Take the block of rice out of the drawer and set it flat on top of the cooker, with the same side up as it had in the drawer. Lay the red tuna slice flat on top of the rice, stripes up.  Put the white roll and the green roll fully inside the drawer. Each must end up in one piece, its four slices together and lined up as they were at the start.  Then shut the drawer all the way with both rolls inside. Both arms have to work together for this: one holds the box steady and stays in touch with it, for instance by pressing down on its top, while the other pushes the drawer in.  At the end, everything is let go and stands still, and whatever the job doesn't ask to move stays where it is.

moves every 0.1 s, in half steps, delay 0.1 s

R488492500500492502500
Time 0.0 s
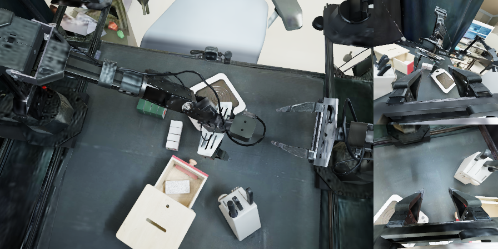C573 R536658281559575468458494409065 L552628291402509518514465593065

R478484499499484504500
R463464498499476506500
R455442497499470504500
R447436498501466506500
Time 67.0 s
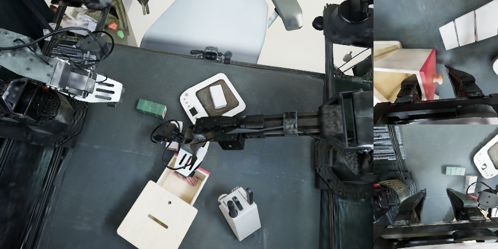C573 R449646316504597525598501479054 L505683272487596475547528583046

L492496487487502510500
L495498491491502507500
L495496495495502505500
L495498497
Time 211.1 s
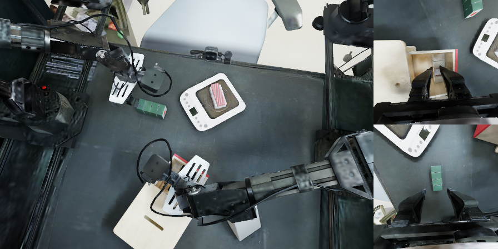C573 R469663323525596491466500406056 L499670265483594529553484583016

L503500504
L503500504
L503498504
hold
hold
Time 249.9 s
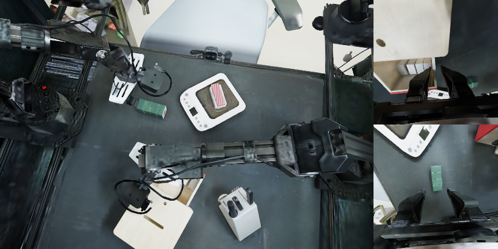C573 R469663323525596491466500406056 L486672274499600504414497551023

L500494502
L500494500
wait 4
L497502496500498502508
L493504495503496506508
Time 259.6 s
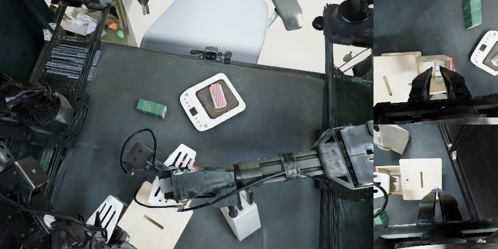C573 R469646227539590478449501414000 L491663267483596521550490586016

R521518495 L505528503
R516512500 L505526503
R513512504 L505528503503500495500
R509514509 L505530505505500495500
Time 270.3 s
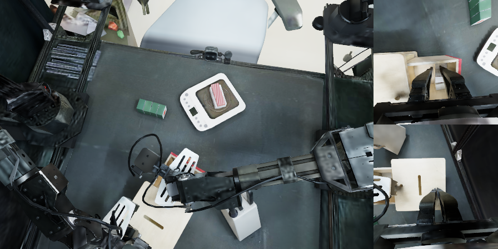C573 R472657226541588477449501414000 L493673268482595524550488586016

R498508500 L518510487
R500508502 L520510487
R500506500 L520510485
R498508500 L520510483
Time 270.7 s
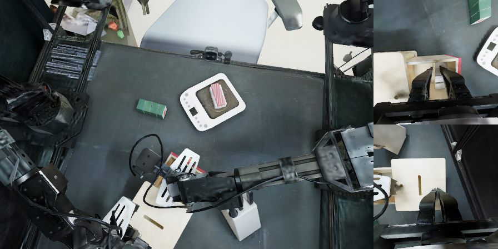C573 R472657226541588477449501414000 L494673268482595524550488586016

R498508500 L518508485
R498508500 L516508485
R500506500 L516510485
R500508502 L514508486
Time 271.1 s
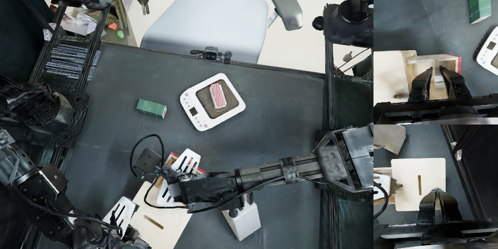C573 R472657226541588477449501414000 L494673268482595524550487586016

R500506500 L514508486
R498508500 L514508486
R498508500 L514508486
R498508500 L514508486
R498508500 L514508486
R500506500 L514508486
R500506500 L514508486
R498508500 L514508486
R500508502 L514508486
R498508500 L516510485
R500506500 L516510487
R498508500 L514508486
R498508500 L516508485
R500508502 L518510483
R500508502 L520510483
R498508500 L520510483
R498508500 L520510483
R500506500 L520510483
R498508500 L519508481
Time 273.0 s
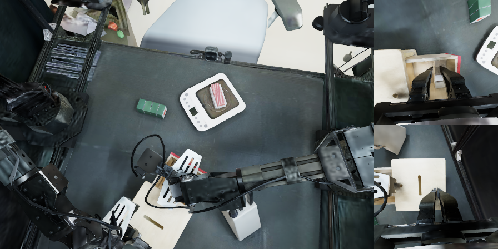C573 R472657226541588477449501414000 L495673267482595525550488586016

R498508500 L519510481
R500508502 L521510479
R498508500 L521508481
R500506500 L519510481
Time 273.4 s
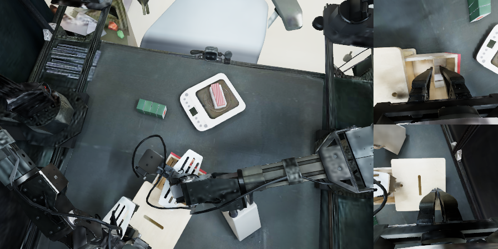C573 R472657226541588477449501414000 L496673267482595525550487586016

R500506500 L517508481
R500508502 L519508479
R498508500 L519510479
R500506500 L519508479
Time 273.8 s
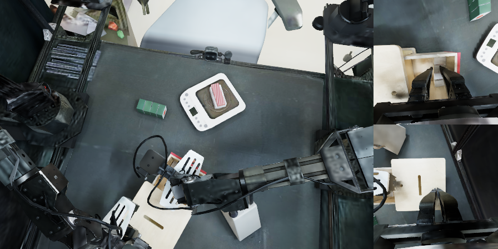C573 R472657226541588477449501414000 L496673267482595525550487586016

R500506500 L517508479
R500508502 L519508479
R500508502 L519508479
R500506500 L519508477
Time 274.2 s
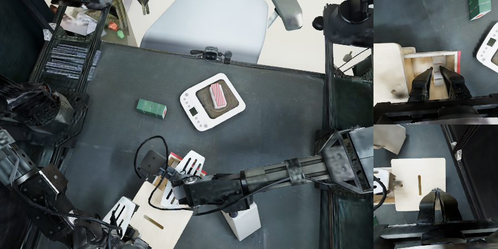C573 R472657226541588477449501414000 L497673266482595525550487586016

R500506500 L519508477
R498508500 L517510479
R498508500 L517510481
R500508502 L515510479
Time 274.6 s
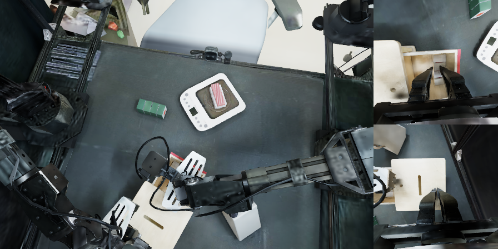C573 R472657226541588477449501414000 L497673266482595525550487586016

R498508500 L515508479
R498508500 L513508482
R500508502 L513508482
R500508502 L515508479
R498508500 L515508479
R500508502 L515508481
R500506500 L515510481
R500506500 L513508482
R500508502 L515510481
R500508502 L515508479
R500506500 L513508482
R498508500 L515508481
R498508500 L510508484
R498508500 L506506489
R500508502 L503506495
R498508500 L504506497
R498508500 L502496498
R500506500 L501486496
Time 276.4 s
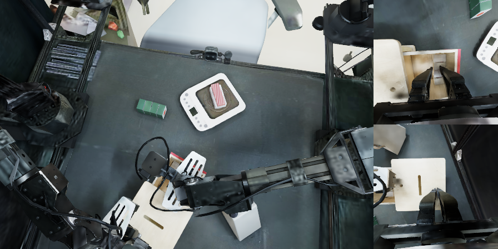C573 R472657226541588477449501414000 L498673266483595524550487586016

R498508500 L500478498
R500508502 L496470499
R500508502 L494458499490502503500
R498508500 L492448499483502507500
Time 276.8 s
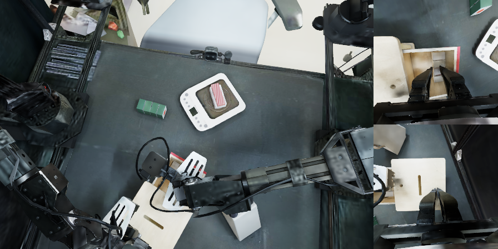C573 R472657226541588477449501414000 L499672265486596523549486586016

R500508502 L490422503471506510500
R500508500 L489402508463510512500
R498508500 L487408518469524511500
R498508500 L484424527477534506500
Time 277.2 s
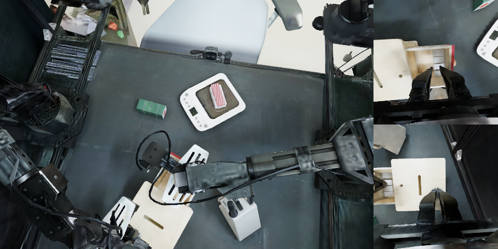C573 R472657226541588477449501414000 L500665265487599509553500585016

R500508502 L484442527484540502505
R498508500 L486452524490542502505
R498508500 L485466521494544501505
R500508502 L483476519496546501500
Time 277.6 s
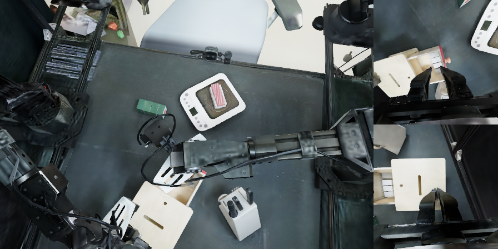C573 R472657226541588477449501414000 L499658269488599503571506570020

R498508500 L482484517498544500500
R498508500 L482486517498544502500
R500508502 L482486515498544502505
R500506500 L482484515498544502505
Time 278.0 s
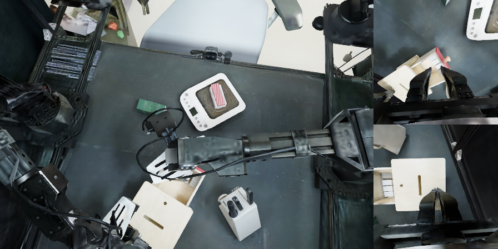C573 R472657226541588477449501414000 L497657271491599505588506547023

R500506500 L482486515500544502505
R498508500 L482488513501546504500
R500508502 L479488509501544504500
R500508502 L481488507501544504500
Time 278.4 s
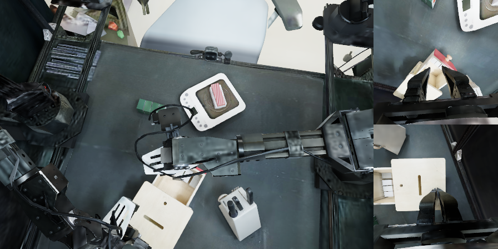C573 R472657226541588477449501414000 L495657272492599507598506521028

R498508500 L480488503501544504500
R500508502 L480486503501544504500
R500508502 L480488499501542504500
R498508500 L481490495501542504500
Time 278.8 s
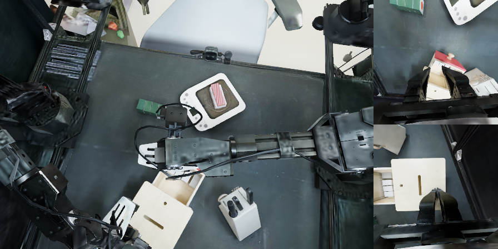C573 R472657226541588477449501414000 L492657273494599510599507493028

R500508502 L481488493501542504505
R498508500 L480488489501542504505
R500508502 L478488489501542504500
R500506500 L478488489501542506500
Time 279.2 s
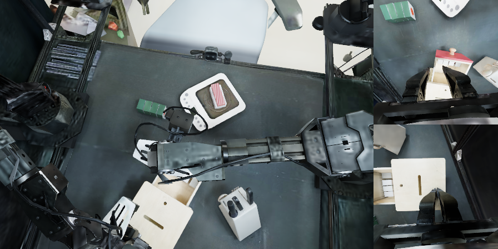C573 R472657226541588477449501414000 L489657272496599512594508466033

R498508500 L480490489501542506500
R500508502 L480490487501542506500
R498508500 L482494487501538504500
R500506500 L484498488501532504500
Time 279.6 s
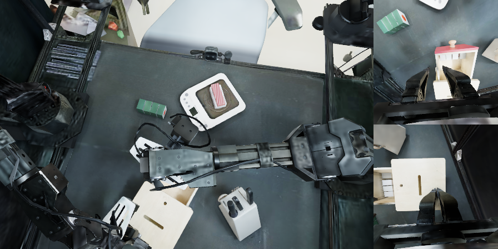C573 R472657226541588477449501414000 L486658271497599514581510442033

R500508502 L487510492501522504500
R498508500 L489518492501512504500
R498508500 L491522495500506502500
R500508502 L495522495
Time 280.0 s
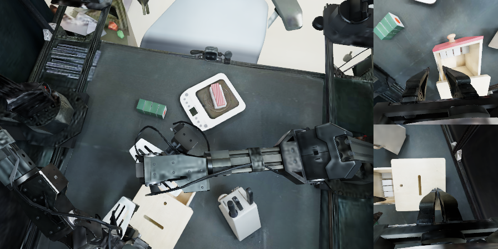C573 R472657226541588477449501414000 L484661270498599514573511432033

R500508502 L499522494
R500508502 L499512496
R500506500 L501510496
R500506500 L501510496
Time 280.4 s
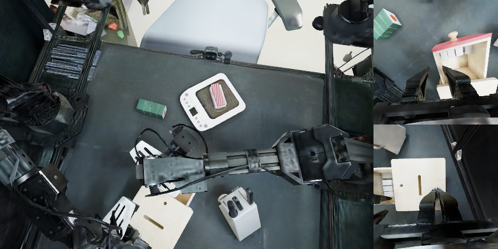C573 R472657226541588477449501414000 L483665270498599514572511432033

R498508500 L501510496
R498508500 L499510496
R498508500 L501512496
R498508500 L501506496
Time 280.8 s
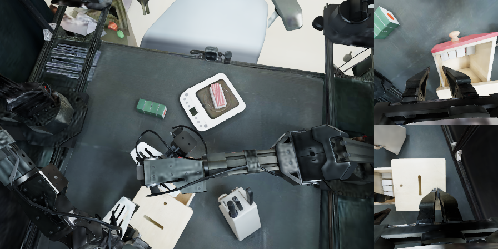C573 R472657226541588477449501414000 L483668270498599514572511432033

R500508502 L501500496
R500508502 L501496496
R500506500 L501496496
R500508500 L501496496
R500508502 L501494496
R498508500 L499494496
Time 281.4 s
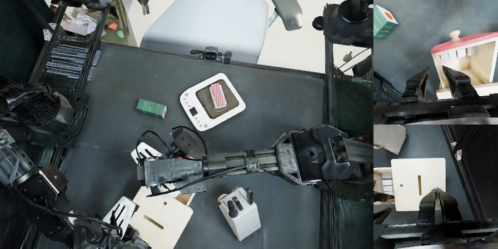C573 R472657226541588477449501414000 L483669269498599514572511432033

R498508500 L501496496
R498506500 L500496498
R500508500 L498494500
R500508502 L500496502
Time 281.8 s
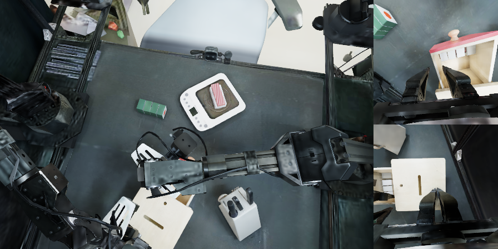C573 R472657226541588477449501414000 L483669269498599514572511432033

R500508502
R498508500 L498496500
R498506500 L500496502
R498508500 L498496500
R498508500
R500508502 L500496500
R500508502
R500508502 L496504501
R498508500 L493508505500498502500
R500508502 L492514503
R500506500 L493520505
R498508500 L497524505
R498508500 L497526507
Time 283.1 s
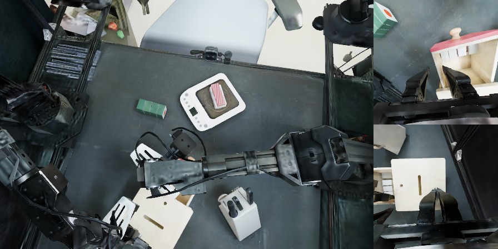C573 R472657226541588477449501414000 L482670269496599514572512432033

R498508500 L501526508
R500508502 L502528512
R500508502 L504526514
R500508502 L507524517
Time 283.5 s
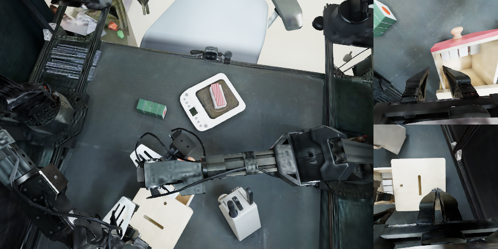C573 R472657226541588477449501414000 L482671269496599514573513433033

R500508502 L507518519
R500508502 L507514519
R500508502 L504508516
R500506500 L504504512
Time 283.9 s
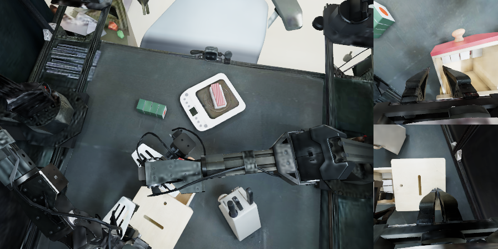C573 R472657226541588477449501414000 L482673270497599514573512433034

R500508502 L502502512
R500508502 L502500510
R498508500 L502500510
R498508500 L502500510
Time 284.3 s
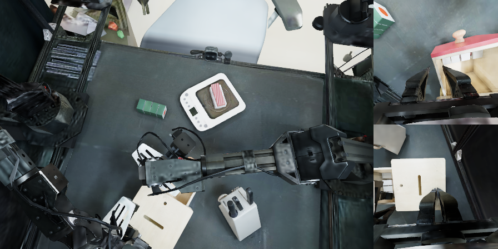C573 R472657226541588477449501414000 L483674270497599514573512433034

R498508500 L499498508
R498508500 L499496506
R500508502 L499498504
R498510502 L499496504
R498508500 L499496504
R500506500 L499496504
R498508500 L498498502
R498508500 L498498502
R498508500 L499496504
R500508502 L498498502
R498508500 L499496504
R498506500 L499498504
R498508500 L501498506
R500508502 L503498506
R500508502 L503498508
R500508502 L503500510
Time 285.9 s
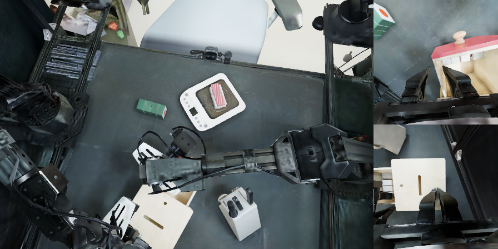C573 R472657226541588477449501414000 L483674271498599514573512433034

R498506500 L503498510
R498508500 L503500510
R500508502 L503500510
R500508502 L503500508
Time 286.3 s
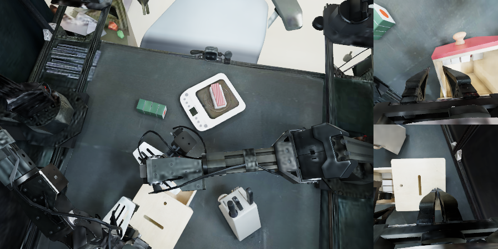C573 R472657226541588477449501414000 L483674271497599514573512433034

R498508500 L503498508
R498508500 L503500508
R500506500 L501500508
R500506502 L501498506
